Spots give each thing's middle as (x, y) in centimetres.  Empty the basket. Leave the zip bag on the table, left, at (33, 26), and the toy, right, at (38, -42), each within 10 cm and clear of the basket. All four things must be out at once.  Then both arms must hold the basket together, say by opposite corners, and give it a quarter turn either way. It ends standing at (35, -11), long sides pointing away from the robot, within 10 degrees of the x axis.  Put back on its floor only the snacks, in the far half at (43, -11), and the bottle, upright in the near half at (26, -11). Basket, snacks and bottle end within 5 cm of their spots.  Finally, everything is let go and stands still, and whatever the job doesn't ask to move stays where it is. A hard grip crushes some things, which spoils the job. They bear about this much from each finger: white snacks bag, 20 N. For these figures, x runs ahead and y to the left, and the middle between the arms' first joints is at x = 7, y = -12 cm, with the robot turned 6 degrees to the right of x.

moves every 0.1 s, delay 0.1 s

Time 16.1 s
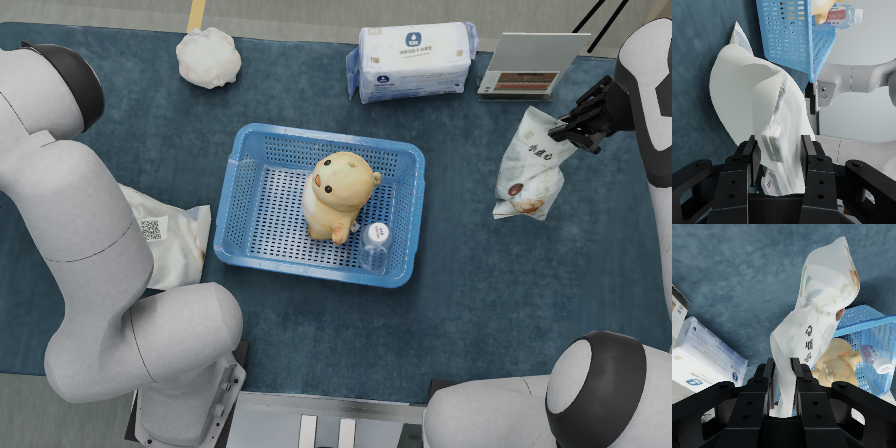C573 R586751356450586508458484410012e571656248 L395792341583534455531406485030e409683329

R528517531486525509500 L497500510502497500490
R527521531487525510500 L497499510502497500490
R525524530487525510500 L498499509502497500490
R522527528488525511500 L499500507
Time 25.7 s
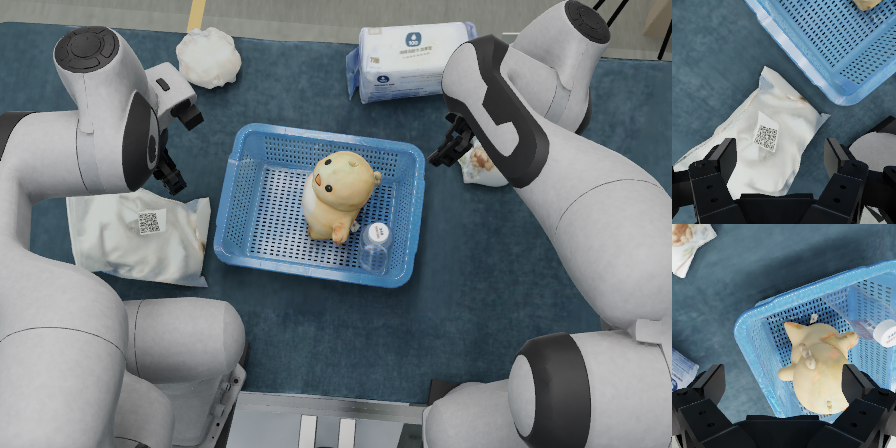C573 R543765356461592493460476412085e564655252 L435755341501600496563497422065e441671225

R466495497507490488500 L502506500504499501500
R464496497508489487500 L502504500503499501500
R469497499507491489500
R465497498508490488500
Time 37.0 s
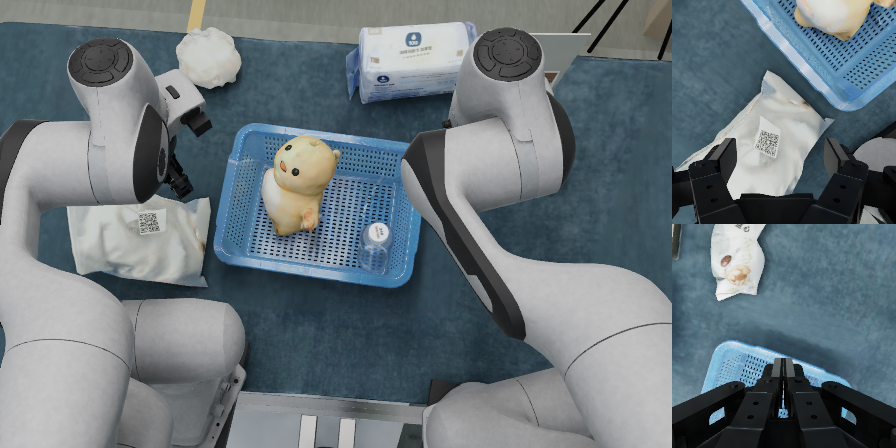C573 R552748340507600503519502402001e568660222 L438757341499600500562500421065e440673222

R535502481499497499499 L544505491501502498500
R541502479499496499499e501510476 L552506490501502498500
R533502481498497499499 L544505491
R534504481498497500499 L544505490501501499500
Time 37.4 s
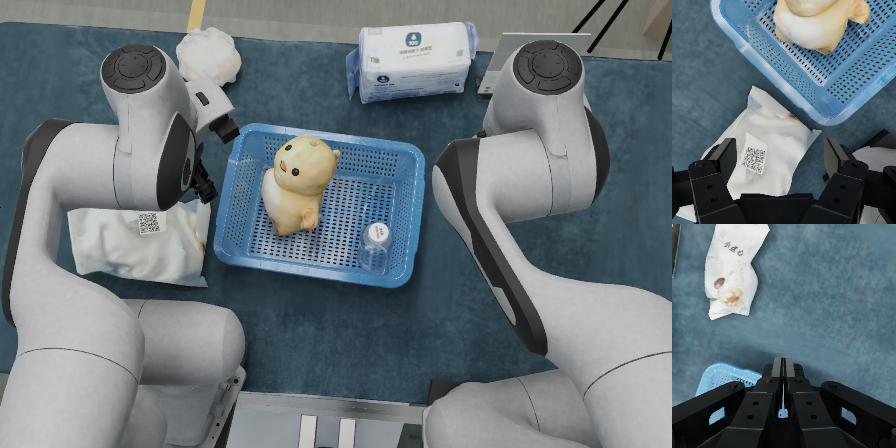C573 R561748338508600504522502402001e569662218 L446757340500600500559500419065e438674221

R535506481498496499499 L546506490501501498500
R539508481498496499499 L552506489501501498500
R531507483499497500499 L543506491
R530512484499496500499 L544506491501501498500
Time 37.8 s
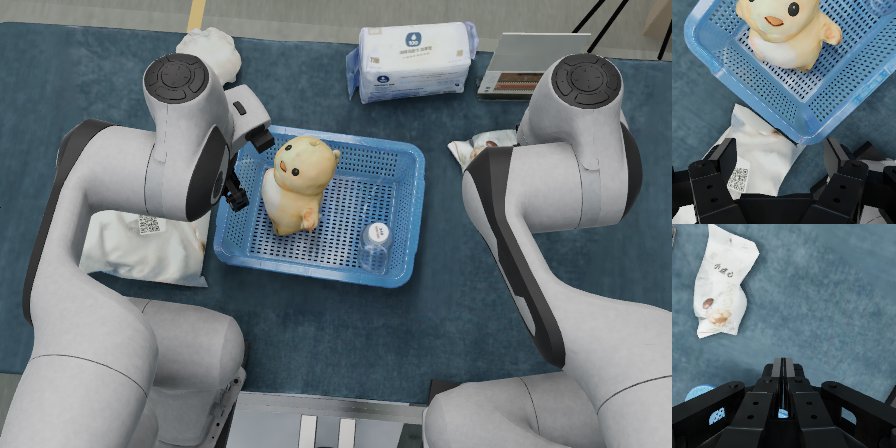C573 R573749334510599504525501403001e568664214 L458758337500600500556500417065e434675221

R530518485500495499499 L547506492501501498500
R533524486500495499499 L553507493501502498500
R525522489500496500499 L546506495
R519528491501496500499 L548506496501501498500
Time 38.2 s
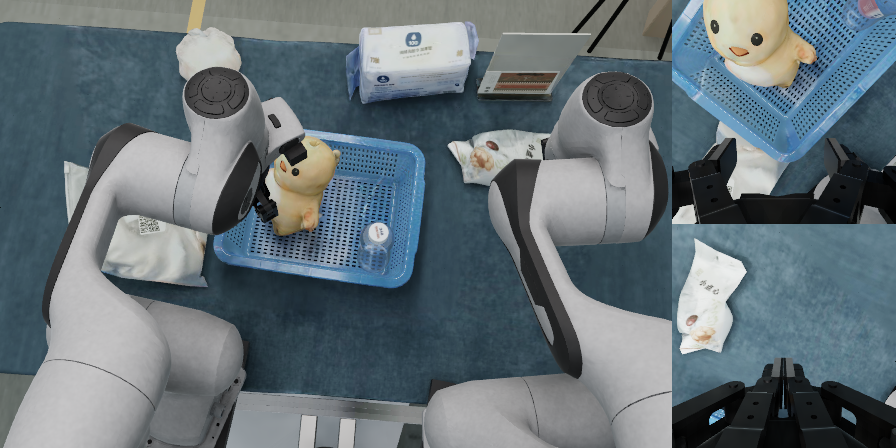C573 R584753330512599503529500404001e568665211 L471759333500600501552500415065e431675221

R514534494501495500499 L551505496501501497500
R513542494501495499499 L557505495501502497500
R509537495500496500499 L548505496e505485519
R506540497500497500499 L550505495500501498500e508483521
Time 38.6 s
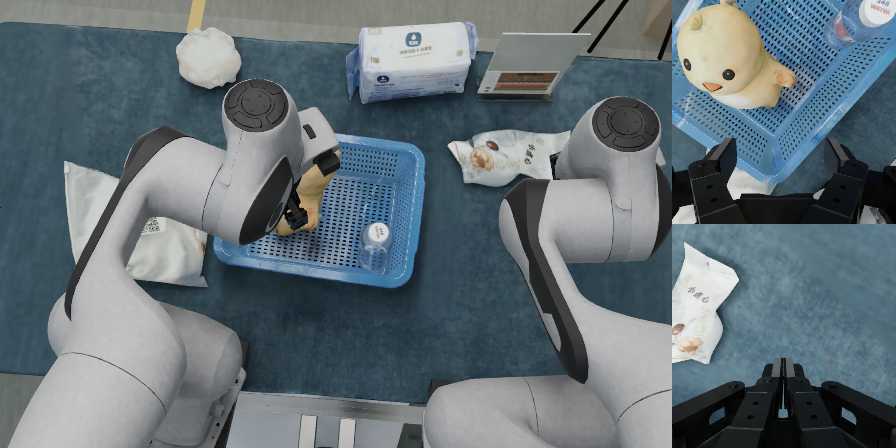C573 R589762328513599505534501406001e568665211 L482760331501600502549501413065e430673224

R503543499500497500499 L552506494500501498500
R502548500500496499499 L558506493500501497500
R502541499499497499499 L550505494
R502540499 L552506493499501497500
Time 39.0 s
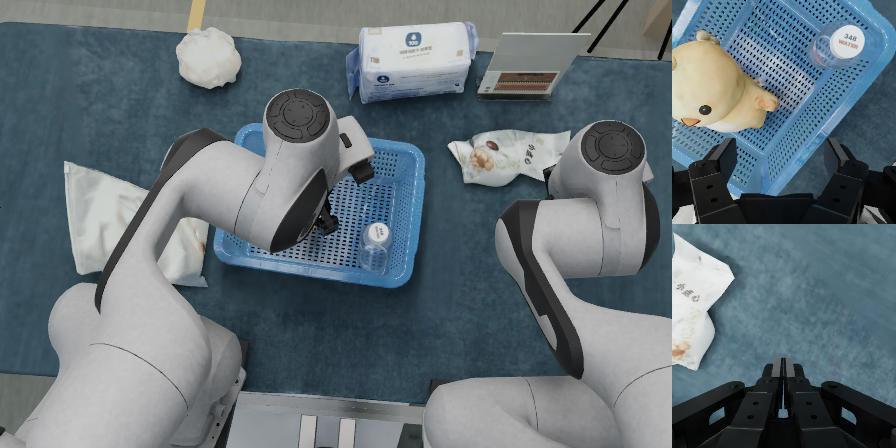C573 R590773328514599507538501407001e568663215 L493761329501600503546502411065e432670227

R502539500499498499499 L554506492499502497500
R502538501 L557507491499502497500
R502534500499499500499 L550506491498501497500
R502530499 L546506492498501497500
